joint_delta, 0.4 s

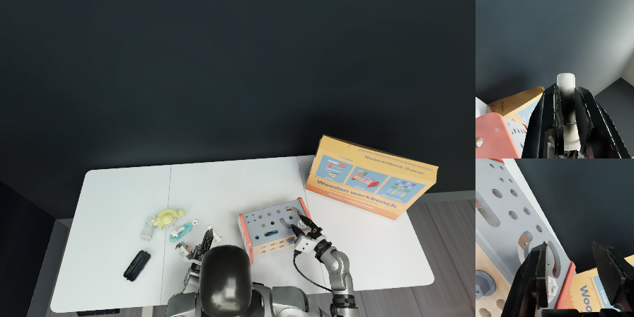R joints 23 -47 -31 -27 13 -15 36, 254 -219 218, 84 51 -20, 46 -46 76, 42. L joints 20 14 -12 -43 -79 6 -20, 230 70 244, 79 -37 49, -56 -8 83, 12. Camera -96 -23 1140, 56 -1 -83, -5 -100 -2

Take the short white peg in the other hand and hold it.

R318492659423240417469501 L500500500500500500500488
